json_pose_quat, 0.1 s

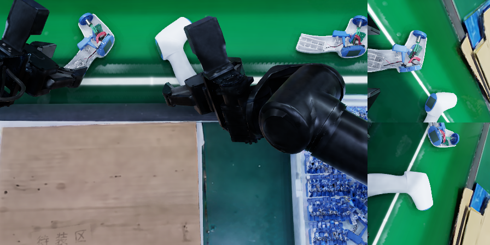R 518 -41 50, 61 28 -74, 42 -91 1, 107. L 549 198 45, 52 -44 -74, -62 -79 4, 72. Camera 145 -5 841, 33 -2 -94, -1 -100 1
{"right": {"position": [0.518, -0.041, 0.050], "rotation": [0.074, -0.911, -0.205, -0.350], "gripper": 0.107}, "left": {"position": [0.549, 0.198, 0.045], "rotation": [0.134, 0.882, -0.298, 0.338], "gripper": 0.072}}

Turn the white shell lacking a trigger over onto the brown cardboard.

{"right": {"position": [0.518, -0.038, 0.051], "rotation": [0.077, -0.911, -0.203, -0.350]}, "left": {"position": [0.542, 0.205, 0.060], "rotation": [0.131, 0.883, -0.300, 0.337], "gripper": 0.106}}
